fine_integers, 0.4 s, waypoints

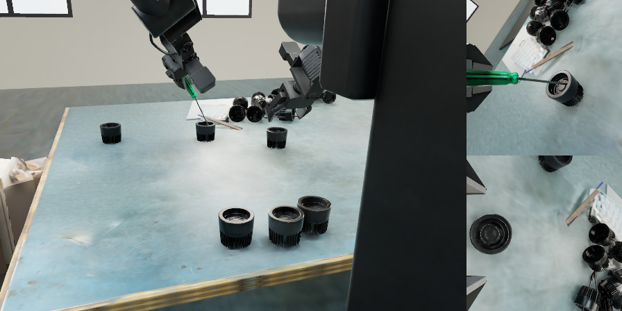R 560 -174 95, 64 7 -77, 10 -99 0, 86. L 681 72 183, 73 -24 -64, -13 87 -48, 17. Camera -419 270 371, 90 -28 -34, -29 -96 1
55953,-17395,9461,-29152,-1498,-10608,8647,68075,7169,18325,-4042,22807,-5208,1705

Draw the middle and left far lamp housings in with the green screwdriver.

55956,-17371,9484,-29154,-1500,-10610,8770,66495,6611,18870,-3844,23211,-5249,0
